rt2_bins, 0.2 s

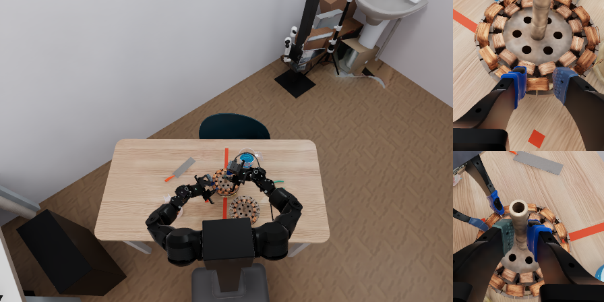R 368 -10 170, 33 74 -58, 91 -40 0, 14. L 339 52 108, 39 -71 -58, -87 -49 1, 27. Camera -161 -8 1370, 48 -1 -88, -6 -100 -2

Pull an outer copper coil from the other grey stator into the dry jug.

0 129 128 128 129 128 128 255 128 130 127 128 128 126 184
